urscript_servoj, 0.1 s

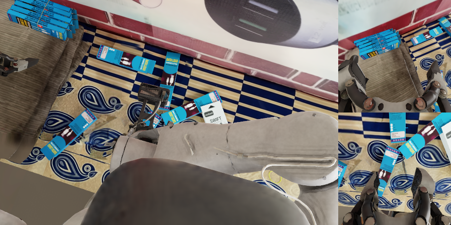R joints 12 -102 -34 -101 120 51 -51, 281 96 93, 39 5 -92, 7 -100 -3, 67. L joints 101 -68 -135 -113 34 -49 -65, 362 448 214, 76 -31 -57, -39 -92 -3, 121. Camera 183 25 1013, 16 5 -99, 30 -95 0
servoj([0.2017, -1.7866, -0.5864, -1.7605, 2.0909, 0.8845, -0.8909]) # right
rq_move(114) # right
servoj([1.7606, -1.1810, -2.3613, -1.9659, 0.5940, -0.8573, -1.1382]) # left
rq_move(0) # left

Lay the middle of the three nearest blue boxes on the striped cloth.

servoj([0.0588, -1.9768, -0.6080, -1.4941, 2.4682, 0.7629, -1.1323]) # right
rq_move(116) # right
